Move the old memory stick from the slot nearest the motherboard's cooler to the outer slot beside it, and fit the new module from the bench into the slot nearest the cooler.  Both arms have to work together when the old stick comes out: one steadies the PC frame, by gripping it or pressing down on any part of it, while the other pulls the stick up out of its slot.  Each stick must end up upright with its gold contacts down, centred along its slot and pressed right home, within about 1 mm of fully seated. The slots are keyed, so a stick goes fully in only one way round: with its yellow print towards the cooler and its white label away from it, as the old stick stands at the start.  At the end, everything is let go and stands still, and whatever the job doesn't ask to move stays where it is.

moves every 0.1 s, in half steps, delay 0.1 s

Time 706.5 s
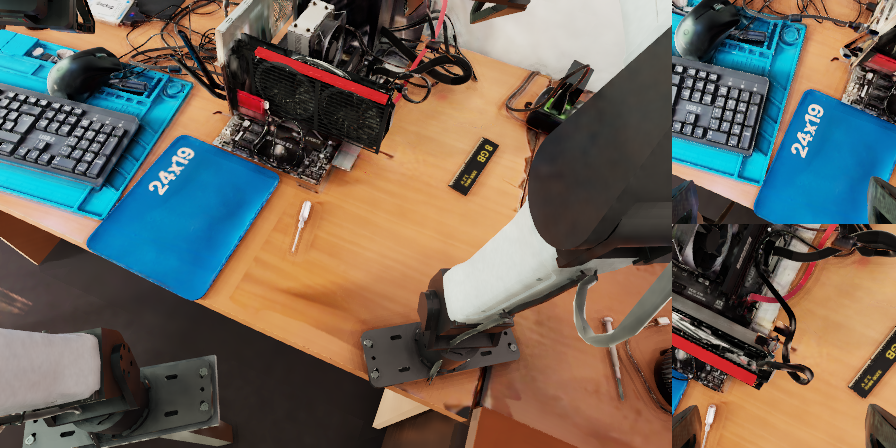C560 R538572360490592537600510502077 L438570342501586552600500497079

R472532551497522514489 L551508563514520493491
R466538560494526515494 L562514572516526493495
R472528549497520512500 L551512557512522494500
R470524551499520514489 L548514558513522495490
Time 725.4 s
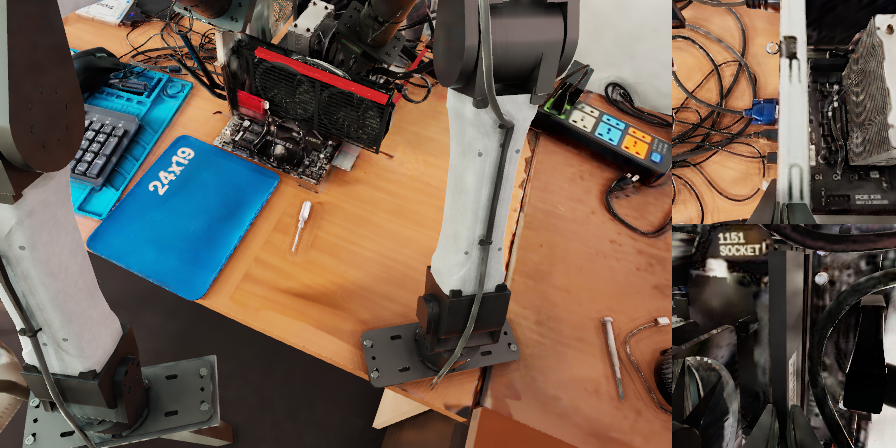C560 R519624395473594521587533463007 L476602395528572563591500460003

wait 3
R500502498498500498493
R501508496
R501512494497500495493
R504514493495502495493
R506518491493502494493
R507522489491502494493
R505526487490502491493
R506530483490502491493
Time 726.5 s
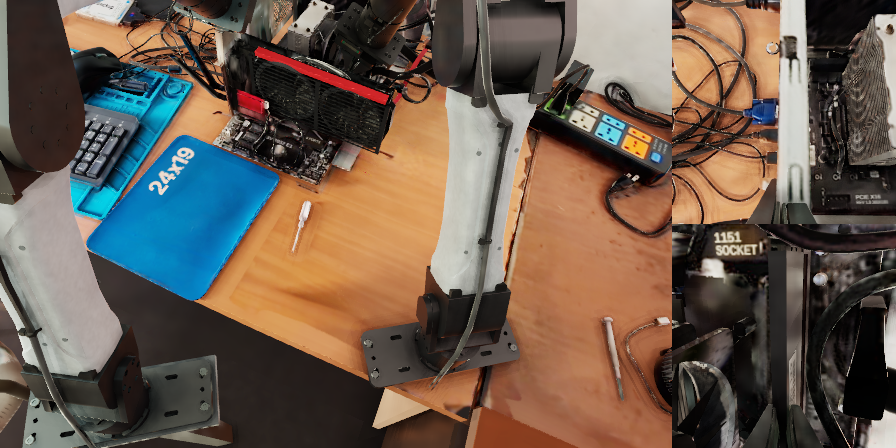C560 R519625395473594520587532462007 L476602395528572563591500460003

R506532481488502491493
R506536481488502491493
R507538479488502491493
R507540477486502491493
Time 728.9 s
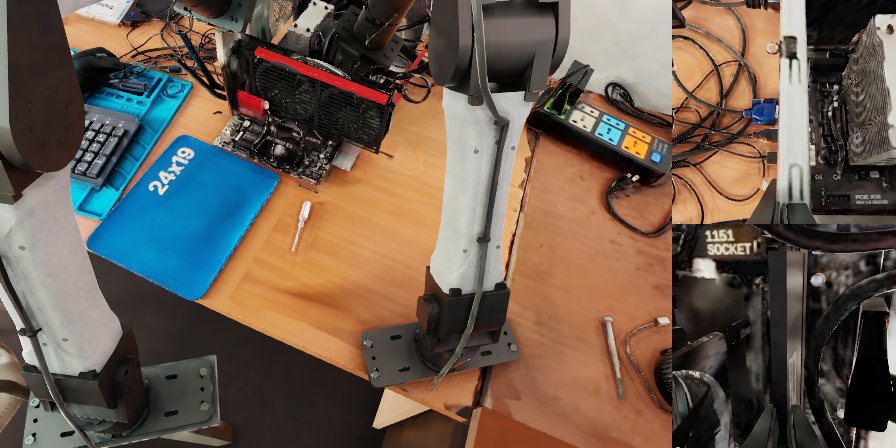C560 R519626395475595519587531462008 L476602395528572563591500460003

R502508498
R503508497501502496516
R503508497501502496516
R503508497500502498510
R501506494
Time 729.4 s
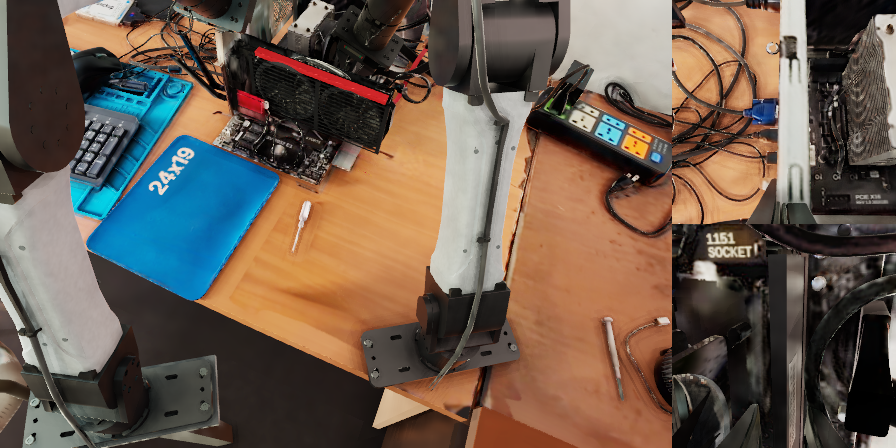C560 R519627395475595519587531462023 L476602395528572563591500460003

hold
hold
R505496497
R505494497
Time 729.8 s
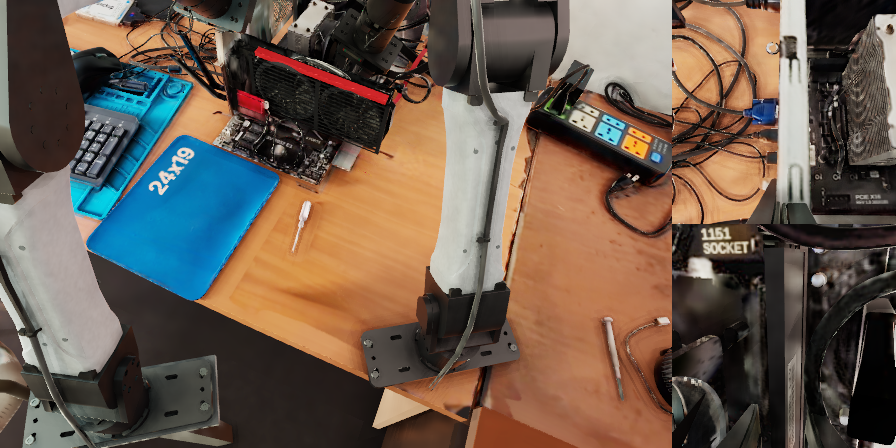C560 R518628395475595519587531462023 L476602395528572563591500460003

R507480497
R507468497
R509454498
R509440498
R506444499
R502452500
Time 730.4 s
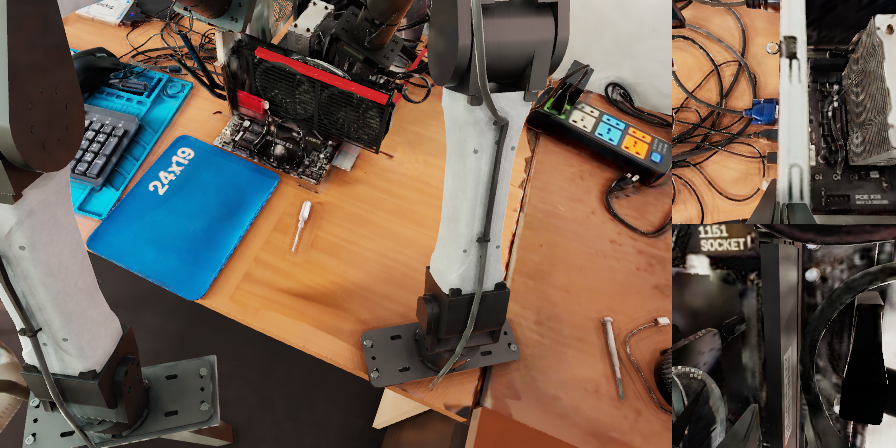C560 R519626395476596517588529461023 L476602395528572563591500460003

R502460502
R499462504506500501500
R498460508508500502500
R500460508508500502500
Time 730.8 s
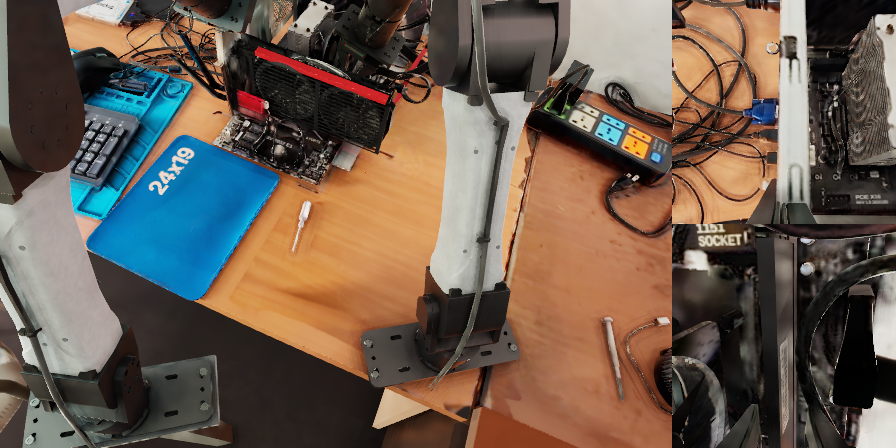C560 R519625394477596516588528461023 L476602395528572563591500460003

R500464508507500504500
R498474508505500503500
R498490502
hold
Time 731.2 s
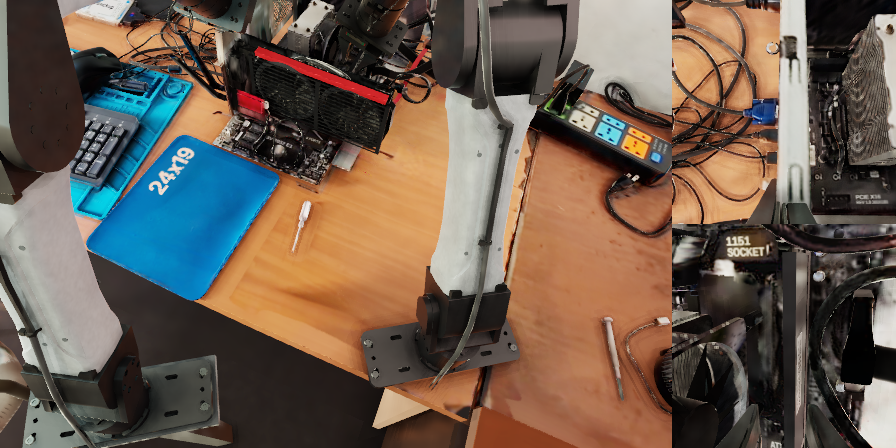C560 R519620395477595520588530462023 L476602395528572563591500460003

R498506498
R498506500
R498506500
R498506500
R498506500
R500506500
R500506500
R500506500
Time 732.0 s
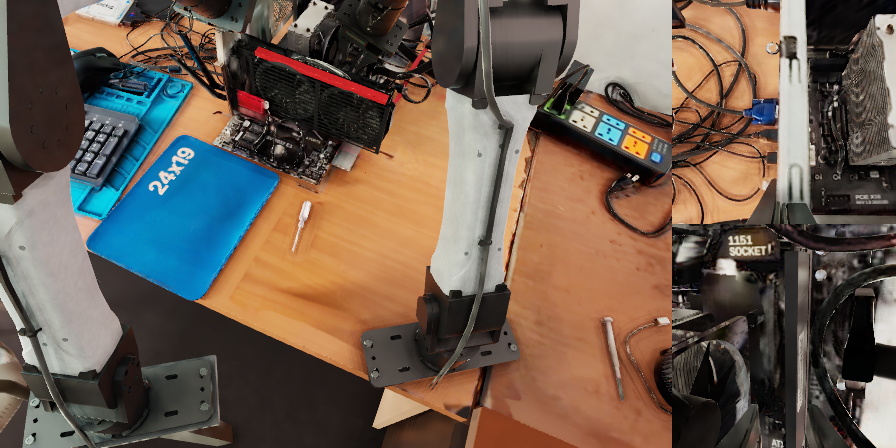C560 R519620395476595520587530462023 L476602395528572563591500460003

R500506500
R500506500
R500506500
R502506500
R502506500
R500504500
R500504500
R498504500
R498504500
R506476493 L500500500500500500519
R512448484501500496500 L500500500500500500519
R512446484 L500498502503504503513
R515422481506500493512 L498478518513508507517
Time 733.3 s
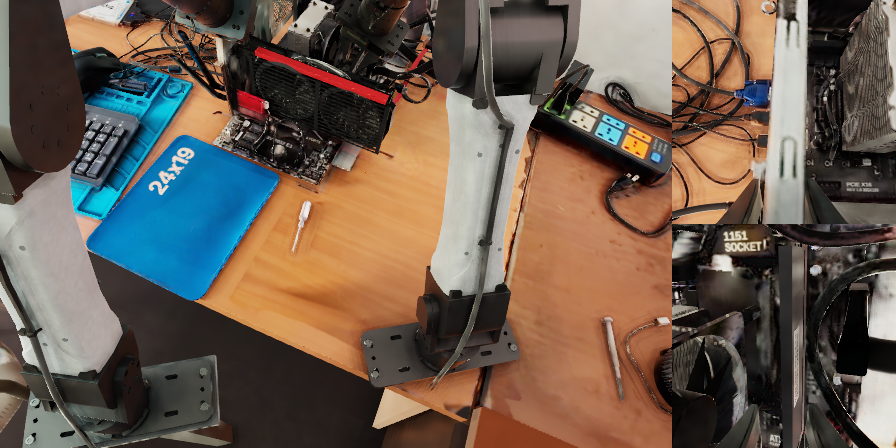C560 R520619394476595518587529461023 L476606392528576559593495463020

R520398476511502488512 L499472522517508506517
R523378470514504485506 L499472522517508506509
R520396476513504487500 L499474522515506506500
R530408466509504486508 L496474516512504503500
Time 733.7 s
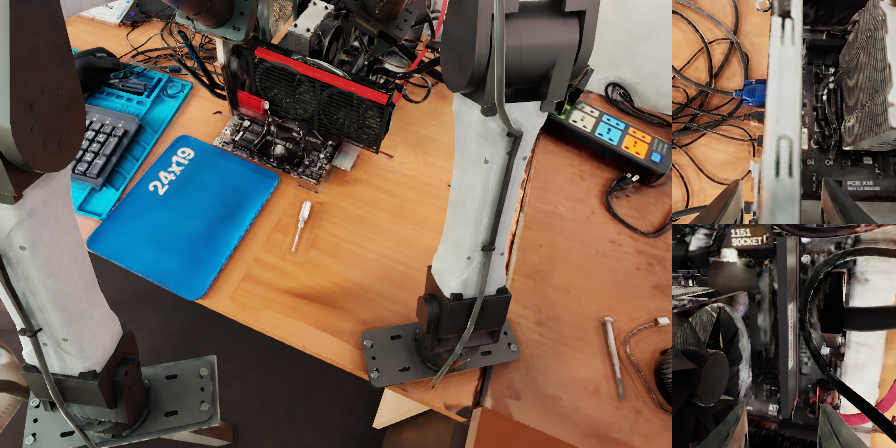C560 R522609391479596521588527461034 L477605392528575560592497461037

R539422454504504484508 L498476510508502502500
R545424445502504482500 L497480505506500501500
R557426439500502482506 L495472493
R568432434500500482506 L489464483
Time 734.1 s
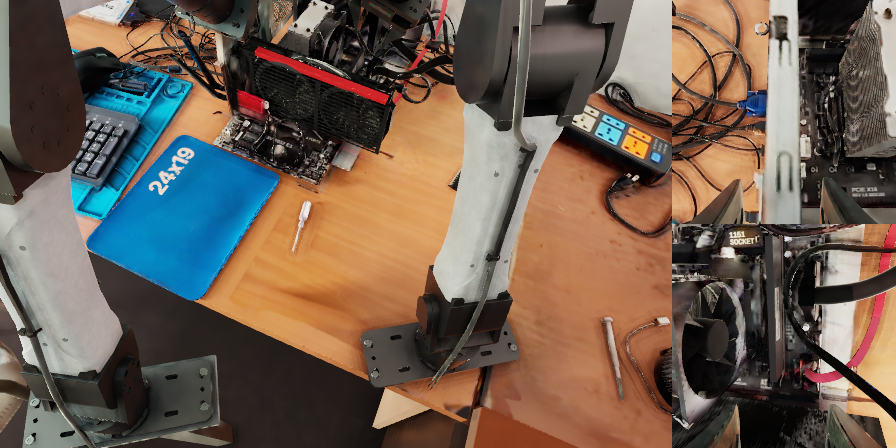C560 R525599386485596522589523460043 L477604393528574561591499459037

R578446428496500483500 L488454473
R559462438495498485500 L488454473
R558474433493498486506 L486460464504500501500
R561478432491498486506 L487474456501502504500
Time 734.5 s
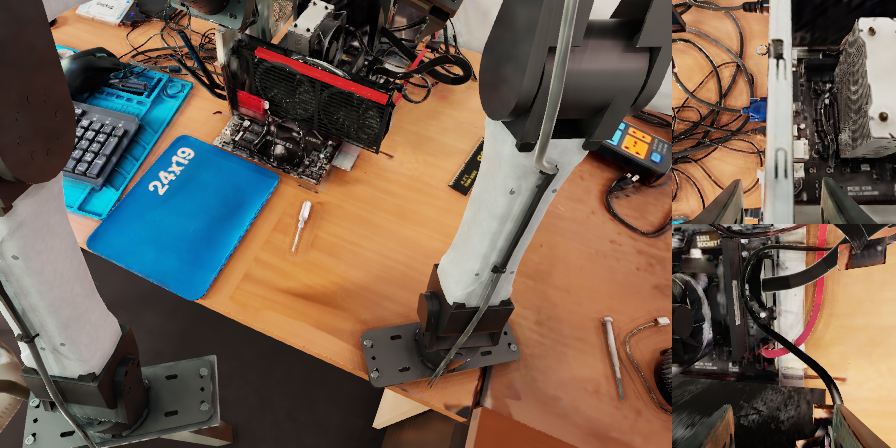C560 R535592379490597523589519459048 L477598392529571564591501458037

R571476424489498485500 L487480450501502506500
R557476441492500488500 L488482462
R558486442491500488500 L495484458508502510500
R563502440488502489500 L501488451513504515500
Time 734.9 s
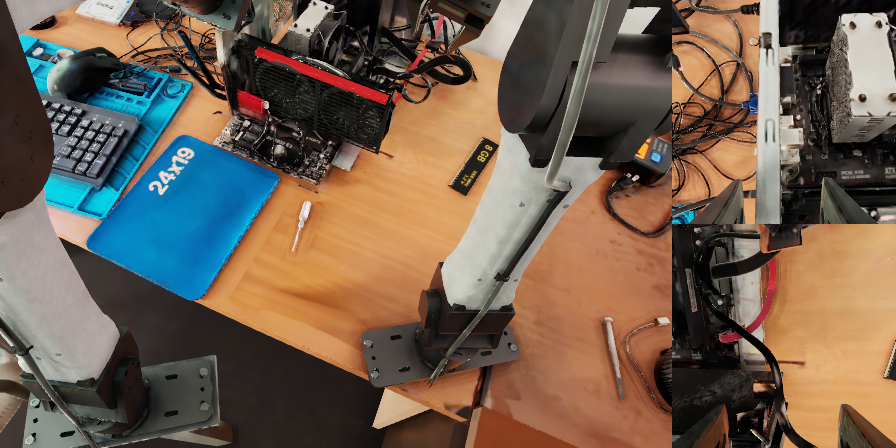C560 R544590372494598519589514457052 L476595387529571565590503457037

R568510437486504491500 L504492448516506520500
R575518441483508492500 L511480453524508522500
R573524449485510493500 L514474456526510522500
R571534451483510494500 L521478452526512522500
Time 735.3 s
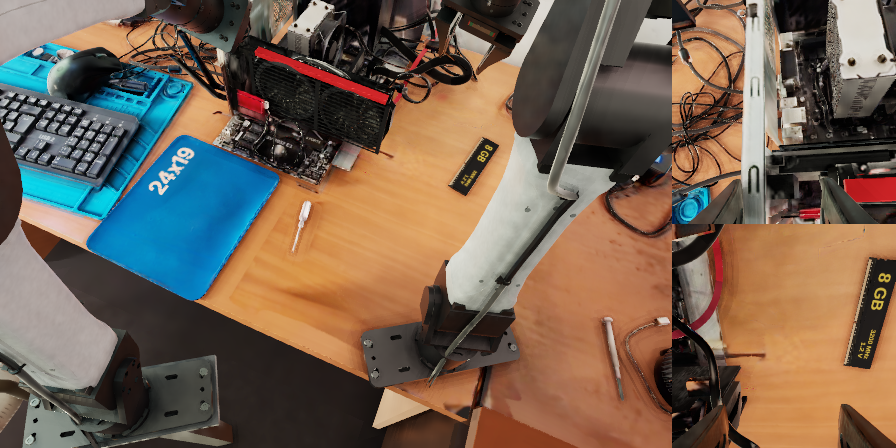C560 R554593365496599512587509452052 L476596380524569568588515454037

R548524462487506495500 L511478470521506517500
R546530469489506493500 L504480474523504517500
R549542474489508495500 L503482470524504520500
R556558472484510496500 L505486458526506522500
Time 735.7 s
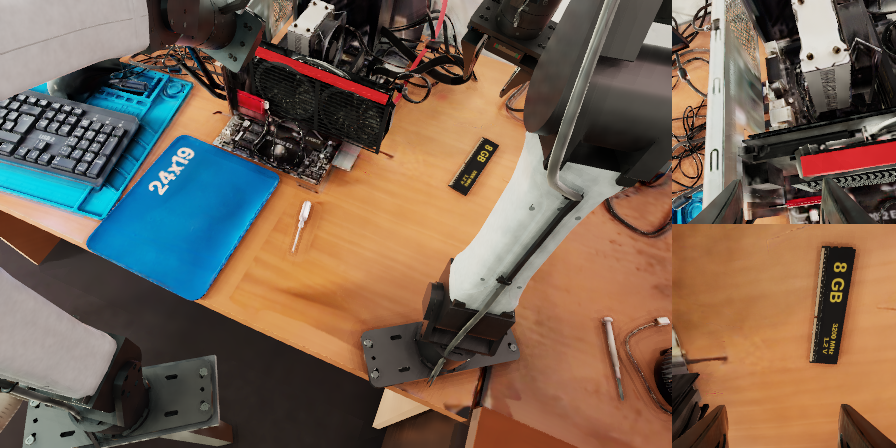C560 R563599360497600505584505447052 L479594374523564573583527450037

R552572477486510497500 L511480451529510525500
R538584484489506495500 L511474451533510528500
R521574488491502496500 L507476461530506523500
R513572497497498495500 L507476461531506526500
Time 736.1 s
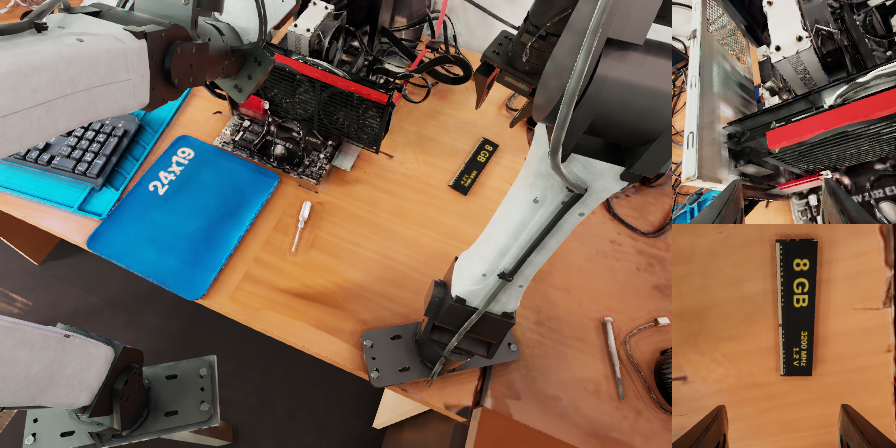C560 R570610357497600498581502441052 L483594365522558578574542448037

R512576503499498494500 L507478461533506526500
R508570500499498494500 L505484462528504523500
R508546500 L507482459531506526500
R510520502 L510478457535506528500
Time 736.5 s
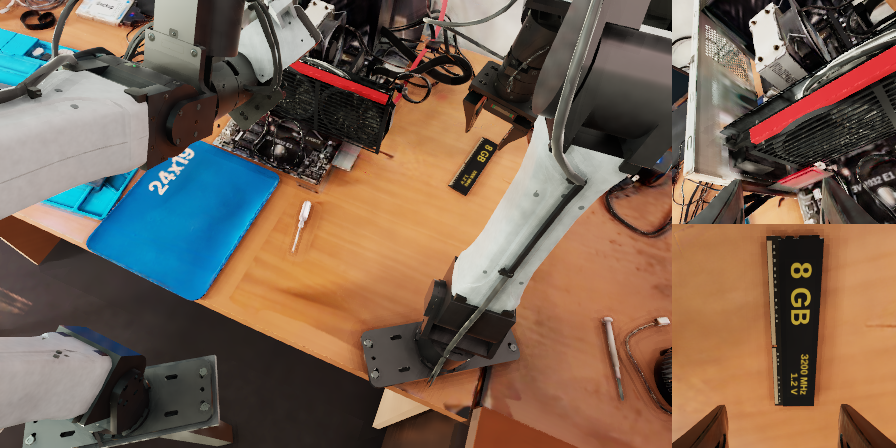C560 R570621356497600497581501441052 L486592358521551584564558449037

R508504502 L518484449538510533500
R505504495 L520482449541510534500
R504504491 L520482457541508534500
R505504489 L521482462544508533500
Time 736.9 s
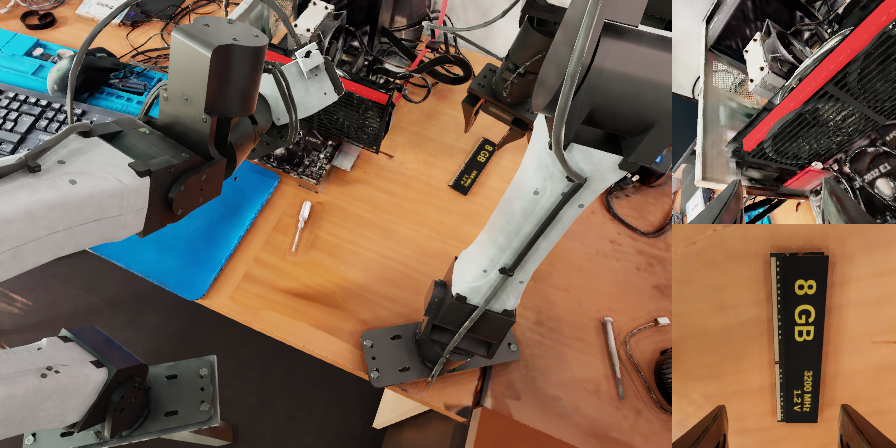C560 R571622358498600500581502441052 L491592349523540589547575454037

R503504488 L522482466544508533500
R500502490 L524482467544508531500
R499500494 L526480467544508531500
L528480469545508529500
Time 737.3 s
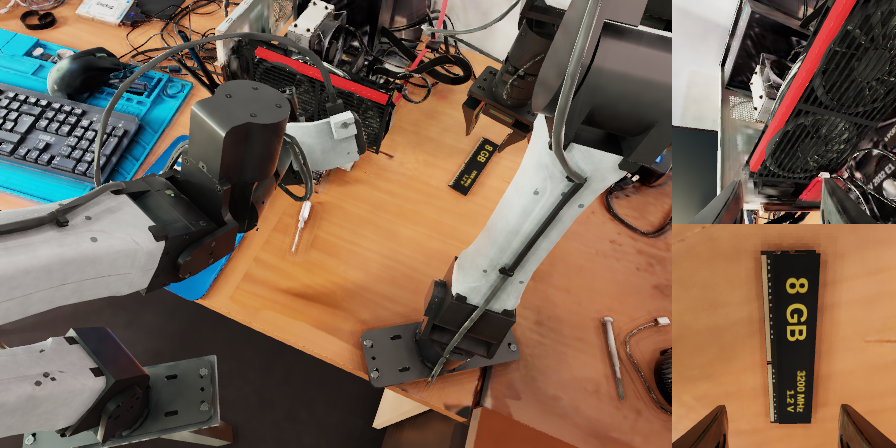C560 R571623357499600498581499441052 L498593342526528592527590465037

L525486473543506528500
L518488475537504525500
L513482478533504518500
L503478486524500510500
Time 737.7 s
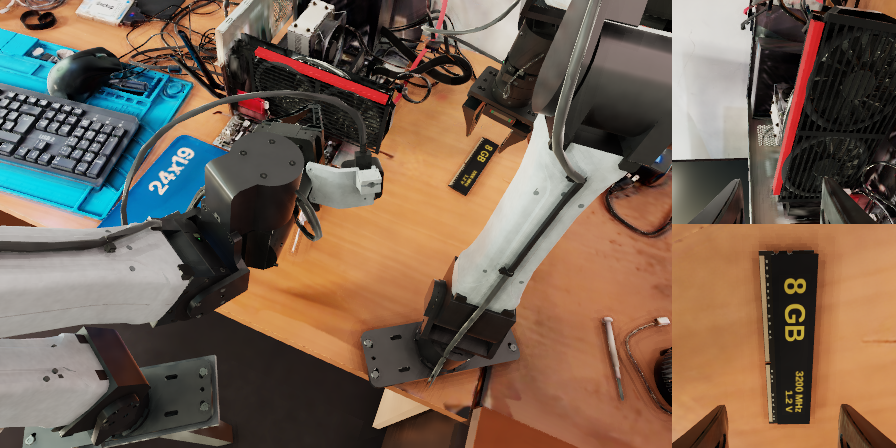C560 R572623357500600498581499442052 L504594337531516594509598480037

L502482490521498507500
L502490490517498506500
L503500486515500507500
L501500486513502507500
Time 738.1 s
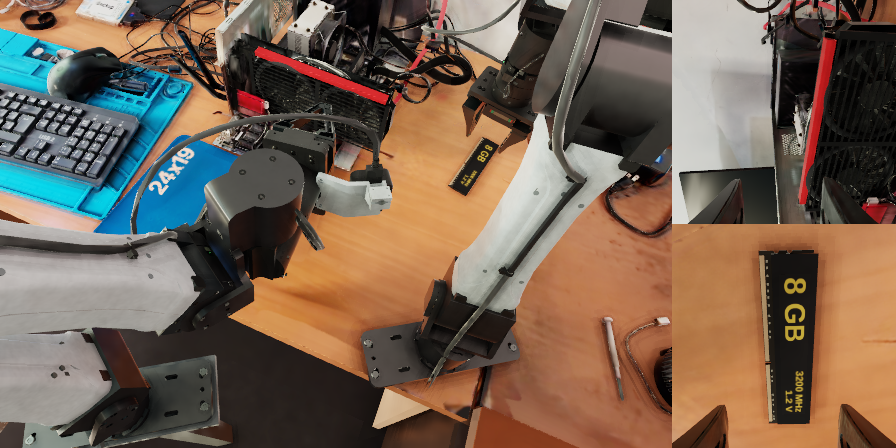C560 R571623357500600498581499442052 L506592335533509594503599490037

L501498486513502507500
L504498484513502507500
L501500488509500504500
L495502493506498501500
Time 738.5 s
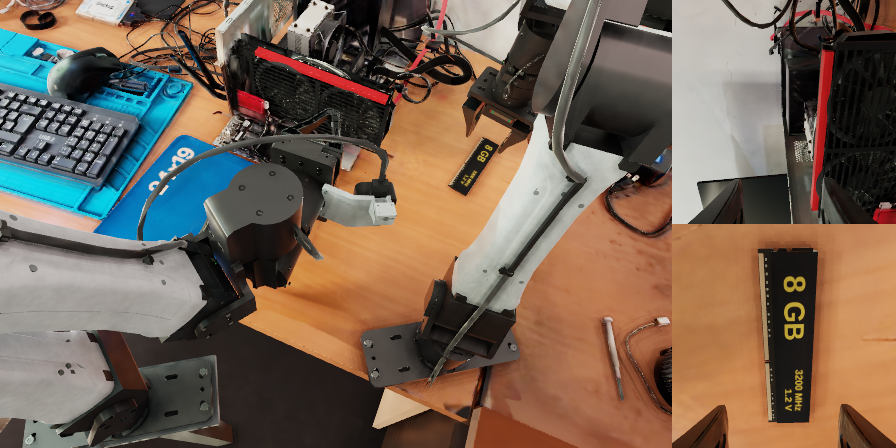C560 R571623357500600498581499442052 L508592334535505593497600496037

L491500496
L491502496
L491506496
L491508496
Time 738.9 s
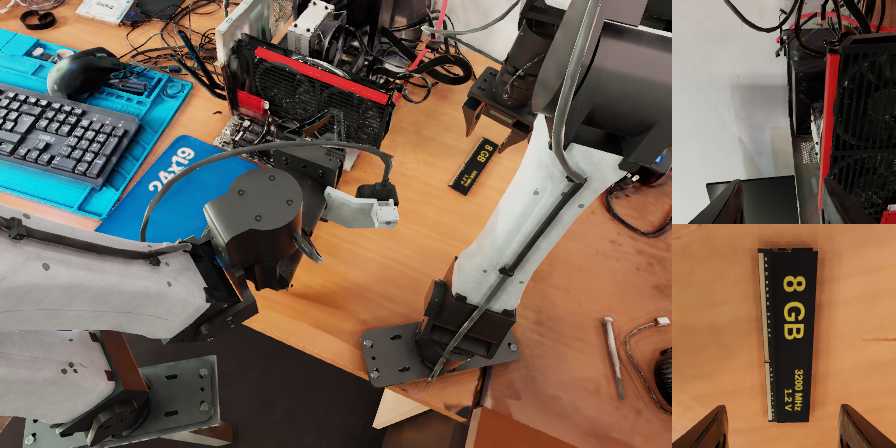C560 R571623357500600498581499442052 L509591333535503594496600499037

L492508498
L496504499
hold
hold
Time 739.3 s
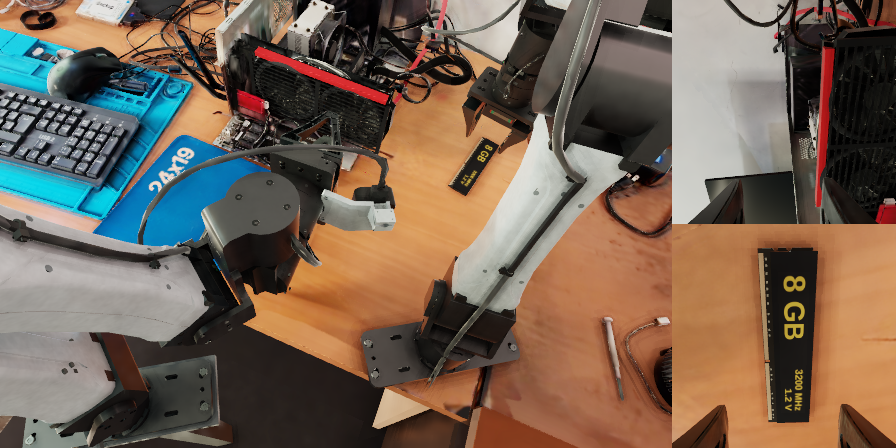C560 R571623357500600498581499442052 L508592333534503594496600498037

hold
R502524498500500498500
R504546499498500498500
R505548497
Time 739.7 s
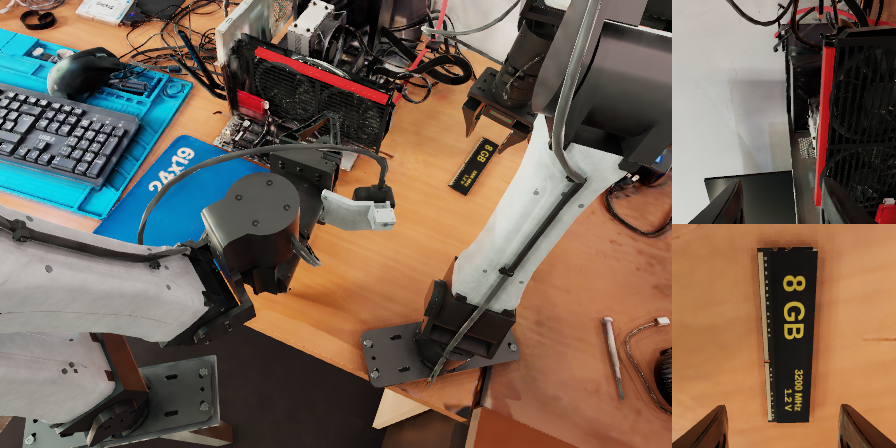C560 R571623356499600497581499442052 L508592333534503594497600498037

R508552502497498495500
R509552504497498493500
R510554502497498493500
R508546502497498493500
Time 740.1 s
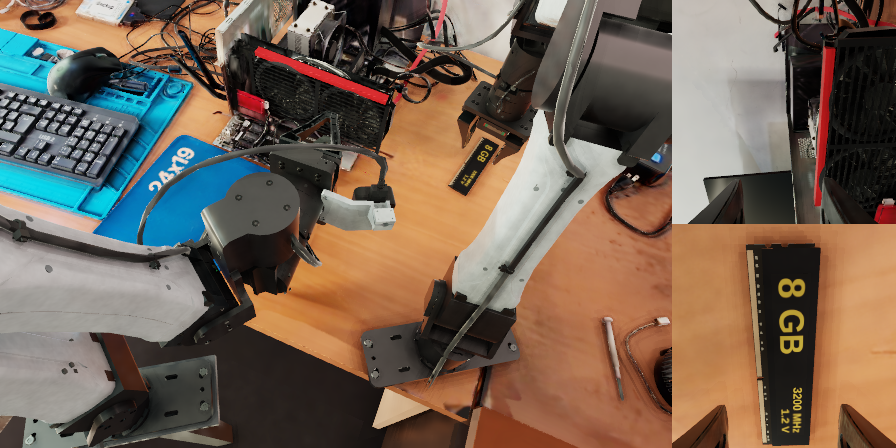C560 R572629356500600496581498442052 L508592333534503594497600498037

R507540504
R507534504
R503536503
R502536500
